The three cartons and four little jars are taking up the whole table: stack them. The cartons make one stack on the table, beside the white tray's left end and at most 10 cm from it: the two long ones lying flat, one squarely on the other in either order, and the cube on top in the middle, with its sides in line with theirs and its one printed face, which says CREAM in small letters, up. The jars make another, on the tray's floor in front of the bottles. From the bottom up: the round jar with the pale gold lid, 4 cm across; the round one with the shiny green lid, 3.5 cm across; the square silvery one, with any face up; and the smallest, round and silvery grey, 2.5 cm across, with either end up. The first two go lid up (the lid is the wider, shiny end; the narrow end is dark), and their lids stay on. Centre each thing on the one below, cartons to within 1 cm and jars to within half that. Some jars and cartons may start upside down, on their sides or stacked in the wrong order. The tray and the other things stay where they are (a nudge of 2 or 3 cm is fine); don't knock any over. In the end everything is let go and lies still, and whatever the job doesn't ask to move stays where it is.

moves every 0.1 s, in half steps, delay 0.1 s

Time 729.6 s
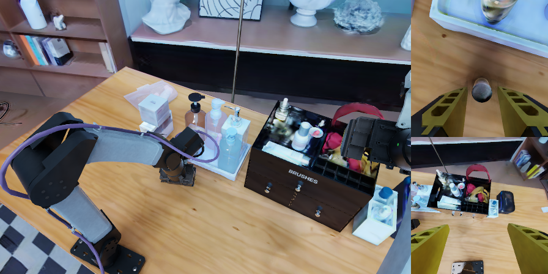C546 R576580321532572562591494460093 L482672369507593536599499484045

L500502504
L499502503
L496502502499498503460
L496502502499498503460
L496502502498500501476
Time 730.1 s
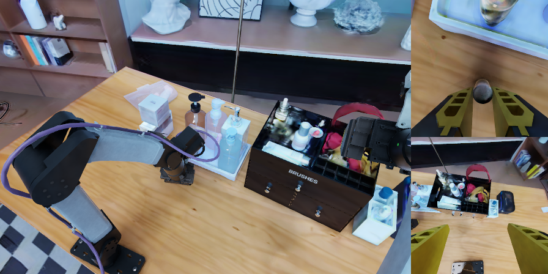C546 R576580321532572562591494460093 L482672369507593536599499484025

L496502502498500501476
L498502501498498501476
L499470503503500497490
L500438504509500492490
L508394508506508493490
L514362512501516497490
L520348517497524499490
